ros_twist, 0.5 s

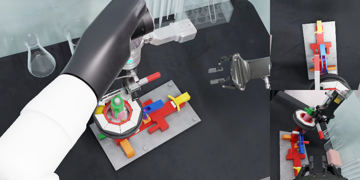R 483 -203 247, 19 93 -32, 85 1 53, 19. L 512 8 224, -1 1 -100, -97 -24 0, 11. Camera 93 86 1089, 42 -10 -90, -23 -97 0

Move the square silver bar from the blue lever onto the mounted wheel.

right_twist: {linear: {x: 0.000, y: 0.000, z: 0.000}, angular: {x: 0.00, y: 0.00, z: 0.00}}
right_gripper: {position: 0.019}
left_twist: {linear: {x: -0.023, y: -0.006, z: -0.007}, angular: {x: 0.00, y: 0.00, z: 0.00}}
left_gripper: {position: 0.000}
